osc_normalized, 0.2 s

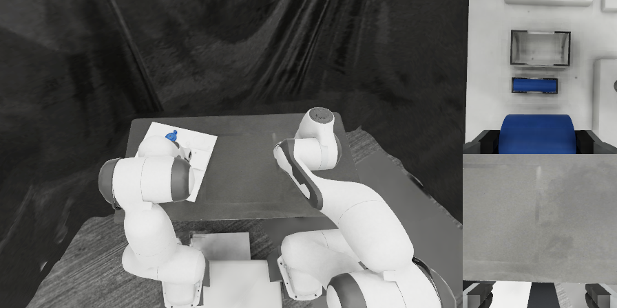R 334 -243 317, 2 1 -100, -1 -100 -1, 78. L 406 242 63, 1 -1 -100, 95 -31 1, 57. Camera -95 38 1197, 47 -3 -88, -7 -100 -1

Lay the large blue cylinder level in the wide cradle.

[0.000, 0.000, 0.000, 0.000, 0.000, 0.000, -1.00, 0.050, 0.130, 0.033, 0.000, 0.000, 0.000, 0.60]
